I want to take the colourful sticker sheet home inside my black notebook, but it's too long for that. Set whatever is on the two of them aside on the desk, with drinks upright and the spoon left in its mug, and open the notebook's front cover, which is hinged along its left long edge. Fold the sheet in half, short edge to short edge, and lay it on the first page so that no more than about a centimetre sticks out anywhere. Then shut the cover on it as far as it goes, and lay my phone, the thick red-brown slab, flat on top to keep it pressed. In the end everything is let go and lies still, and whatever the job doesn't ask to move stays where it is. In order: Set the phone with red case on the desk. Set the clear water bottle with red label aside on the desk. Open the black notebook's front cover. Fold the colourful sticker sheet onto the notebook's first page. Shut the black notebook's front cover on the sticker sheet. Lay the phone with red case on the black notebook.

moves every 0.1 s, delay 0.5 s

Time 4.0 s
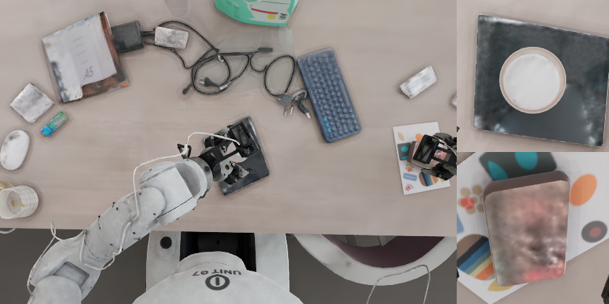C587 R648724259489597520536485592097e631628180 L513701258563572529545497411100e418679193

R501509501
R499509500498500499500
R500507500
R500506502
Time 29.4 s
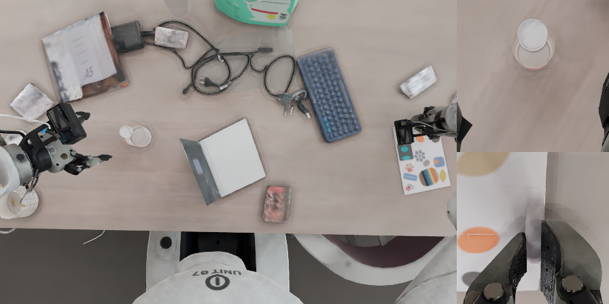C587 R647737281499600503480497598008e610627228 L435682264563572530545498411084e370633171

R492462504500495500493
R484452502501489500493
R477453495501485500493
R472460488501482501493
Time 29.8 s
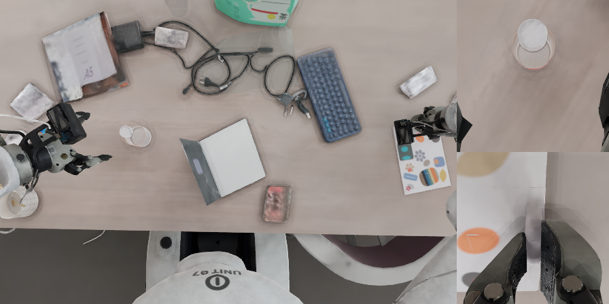C587 R647737281499600503480497598008e610624228 L435682264563572530545498411084e370633171

R472466485501481501493
R473472481500481501493
R473474481500480501493e507471473
R473478480500481500493e506475474
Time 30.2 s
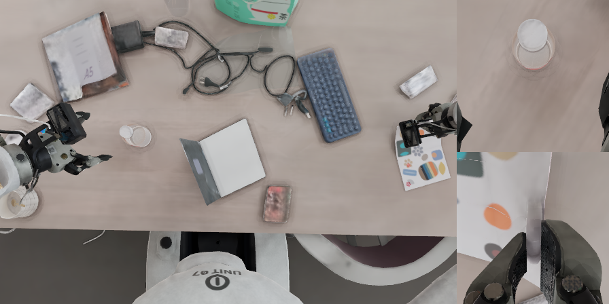C587 R643724280500600502469498595008e613612225 L435682264563572530545498411084e370633171

R471482480501482501493
R482489487501488501493
R482492486500488500493
R478492480500484500493
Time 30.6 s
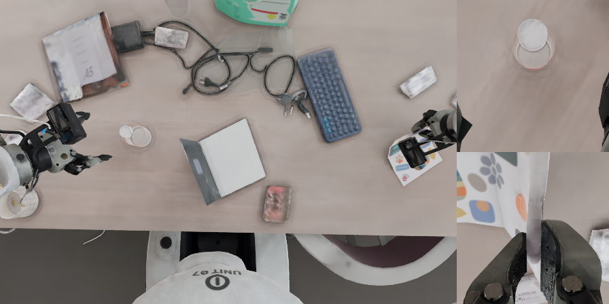C587 R632711273499600502444498583008e616595216 L435682264563572530545498411084e370633171

R482494485499489500493
R483494485499489500493
R478493480500484500493
R482495484500488500493
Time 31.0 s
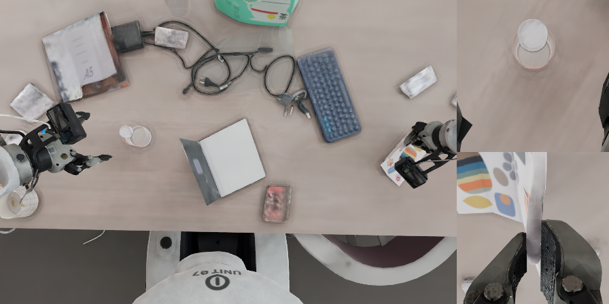C587 R623706266498600503427497568008e618588208 L435682264563572530545498411084e370633171

R481496486500490500493
R475496484500487500493
R473496483500487501493
R472497487500490502493
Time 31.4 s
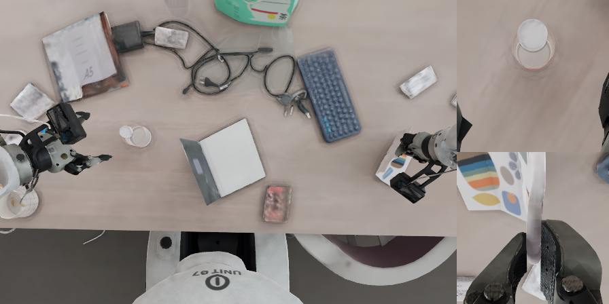C587 R614703260497600502415497552008e616582205 L435682264563572530545498411084e370633171

R469498488500491502493
R465499489501490502493e491491504
R477499493500493501493e492493504
R476500492499494502493
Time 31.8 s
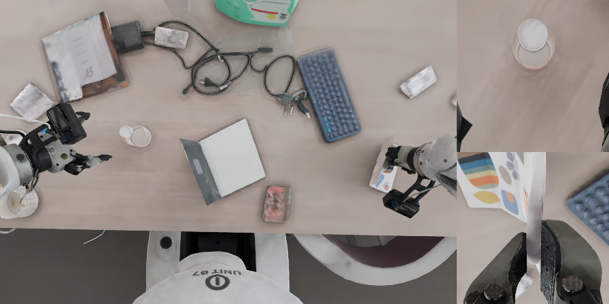C587 R605701253497600502407496536008e615578202 L435682264563572530545498411084e370633171

R469500492500493503493
R463500490500491503493
R476501493500494501493
R476501493500495502493
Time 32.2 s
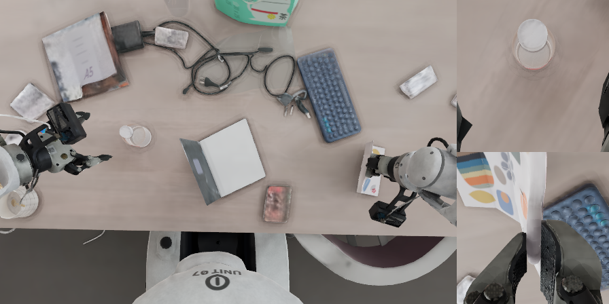C587 R592701248493600502403493523008e613575202 L435682264563572530545498411084e370633171

R470501492500494502493
R464501490500492503493e492499513
R475501493500494502493e492498510
R476501495500494502493
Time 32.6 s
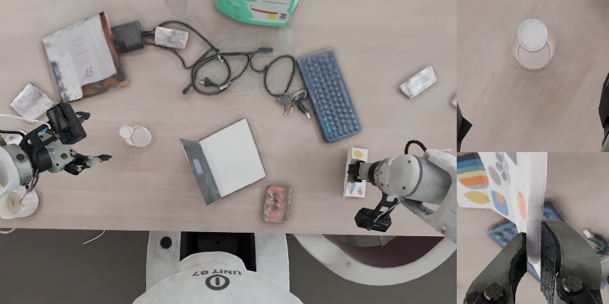C587 R581700246490599502402490514008e612575203 L435682264563572530545498411084e370633171

R469500497500493503493
R463500496499492503493
R475501497499495502493
R475502500499494502493
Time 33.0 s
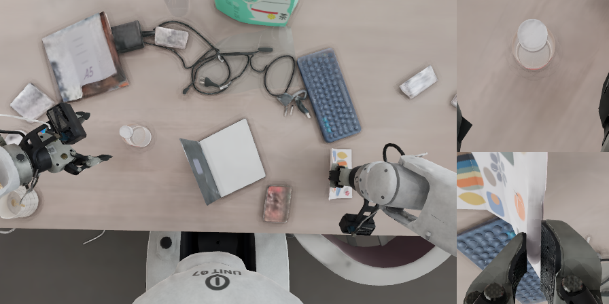C587 R569700243486599502401486506008e610575207 L435682264563572530545498411084e370633171

R470501504499493503493
R464501507500492503493
R476501504500495502493
R476501505499495503493
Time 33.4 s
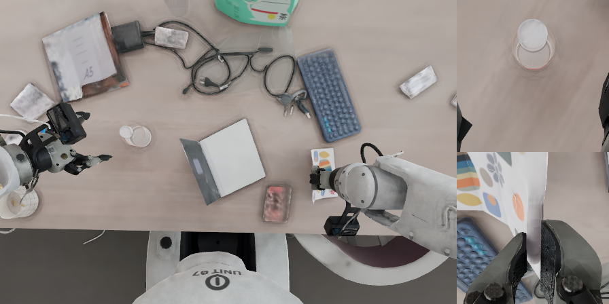C587 R556700242482598500402482496008e607576213 L435682264563572530545498411084e370633171

R470501508499494504493
R464501509499493504493
R476501505499495502493
R476501506499495502493
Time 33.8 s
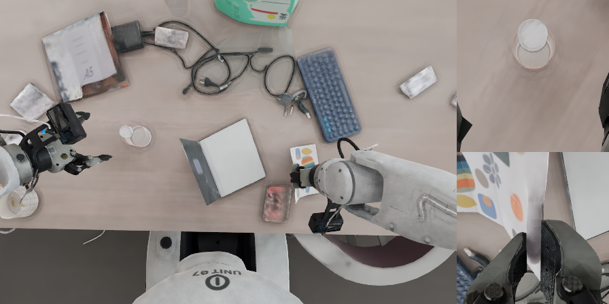C587 R546700244479598498403478488008e603578219 L435682264563572530545498411084e370633171

R470501508499494503493
R464501510499492504493
R476502506499495503493
R476502506499495503493
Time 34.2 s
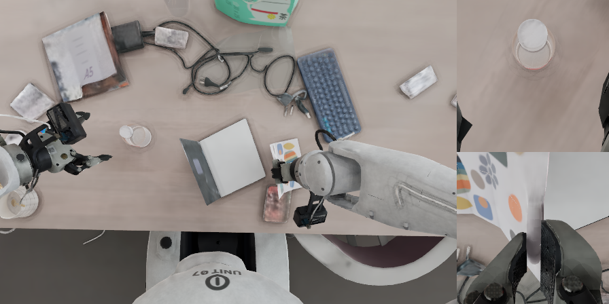C587 R534700246474596495405474481008e597580226 L435682264563572530545498411084e370633171

R470501507499494503493
R464501509499493504493
R476501506499495502493
R476501500500497501493
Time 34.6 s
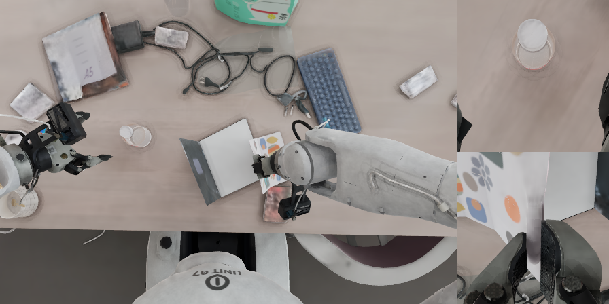C587 R523700249470595492409469473008e590582232 L435682264563572530545498411084e370633171

R469500496500497501493e485511511
R463500494499497502493e482513512
R463501491
R465502488
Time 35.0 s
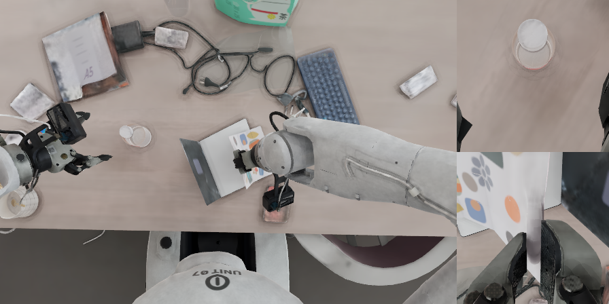C587 R511700253467594488413465466008e583585237 L435682264563572530545498411084e370633171

R478502490
R500513499
R517525507
R519526507
